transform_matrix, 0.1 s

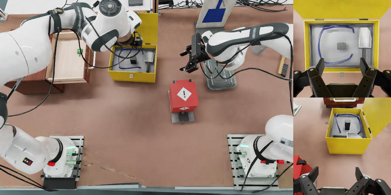R 455 -149 171, 7 70 -71, 99 -10 0, 88. L 495 123 282, 27 -3 -96, -10 -100 0, 72. Camera -39 5 1038, 32 4 -95, -1 -100 -5
right matrix: 0.070 0.995 0.074 0.455 0.709 -0.102 0.697 -0.149 0.701 0.004 -0.713 0.171; gripper: 0.088
left matrix: 0.956 -0.099 0.275 0.495 -0.094 -0.995 -0.030 0.123 0.276 0.003 -0.961 0.282; gripper: 0.072

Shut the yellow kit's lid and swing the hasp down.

right matrix: 0.069 0.995 0.074 0.455 0.709 -0.101 0.698 -0.149 0.702 0.004 -0.712 0.171
left matrix: 0.935 -0.098 0.341 0.514 -0.091 -0.995 -0.037 0.122 0.343 0.003 -0.939 0.351
